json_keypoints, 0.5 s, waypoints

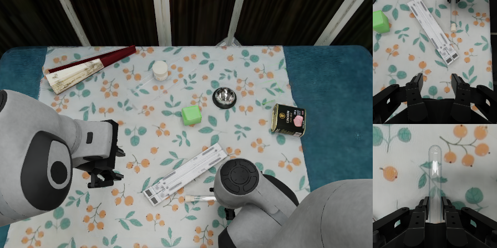R 319 -146 21, 0 -9 -100, -100 -3 0, 19. L 368 146 193, 1 -32 -95, -100 -4 0, 47. Camera 220 -16 825, 38 0 -92, 3 -100 1
{"right": {"points": [318.5, -135.0, 140.1, 338.2, -145.5, 20.5, 298.8, -146.8, 20.7]}, "left": {"points": [366.9, 184.5, 306.6, 335.0, 144.2, 193.2, 401.6, 147.0, 193.0]}}

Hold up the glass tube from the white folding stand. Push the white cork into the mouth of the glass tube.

{"right": {"points": [318.6, -133.9, 140.0, 350.0, -145.0, 20.5, 287.6, -147.1, 20.7]}, "left": {"points": [367.0, 184.5, 306.6, 335.2, 144.2, 193.2, 401.5, 147.0, 193.0]}}
